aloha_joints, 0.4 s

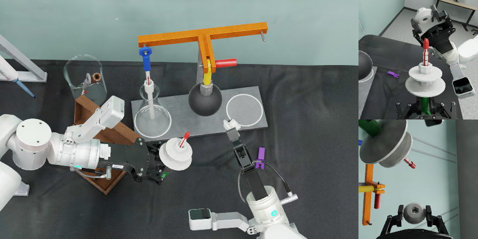R joints 28 36 -64 -87 -56 26 -53, 491 -55 317, 61 46 64, -69 -8 72, 39. L joints -51 50 61 -81 -59 16 -59, 459 66 227, 6 -94 -33, -97 -14 22, 14. Camera 106 15 1126, 45 3 -89, 7 -100 0
[-0.897, 0.870, 1.063, -1.414, -1.037, 0.283, -1.037, 0.20, 0.497, 0.633, -1.114, -1.515, -0.979, 0.449, -0.921, 0.56]

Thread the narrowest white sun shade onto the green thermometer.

[-0.897, 0.870, 1.063, -1.414, -1.037, 0.283, -1.037, 0.00, 0.722, 0.629, -1.228, -1.407, -1.388, 0.538, -0.824, 0.40]
